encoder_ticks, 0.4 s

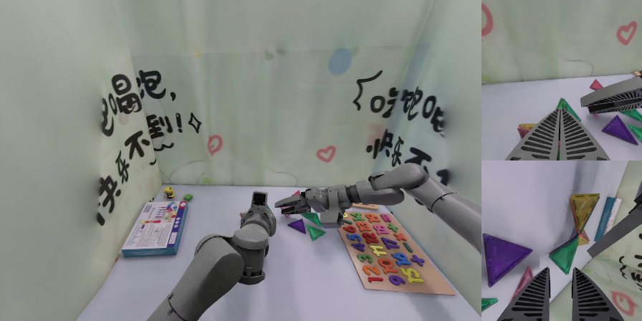R joints -39 -48 -27 -74 -86 66 -13, 435 -130 57, 33 78 -54, -14 60 78, 41. L joints 70 10 40 -126 -34 51 49, 404 -51 80, 85 -18 -49, -20 -98 1, 0. Base. Camera -120 24 584, 87 0 -50, 0 -100 0
1600,1497,1746,1206,1065,2803,1901,41,2849,2162,2501,617,1662,2626,2611,0,0,0,2048

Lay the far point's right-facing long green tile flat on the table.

1738,1506,1585,1267,894,2802,1704,42,2866,2143,2491,618,1704,2638,2579,0,0,0,2048
